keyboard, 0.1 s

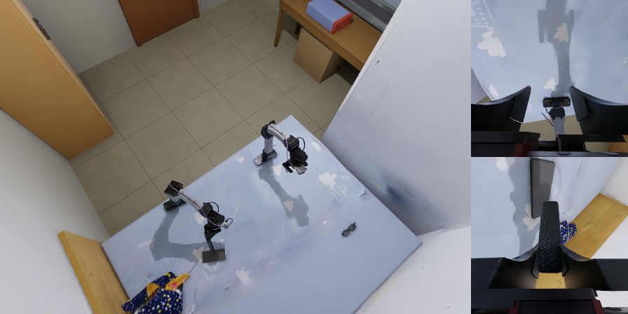R -186 1885 296, 6 70 -72, 30 -70 -65, 36. L 404 1742 746, 20 87 -44, -91 0 -42, 87. Camera 2039, 0 90 43, 100 0 0

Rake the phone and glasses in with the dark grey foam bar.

R> d14 r1 w11 k1 q5 l3 x36 L> a12 f6 s8 k3 e5 l4
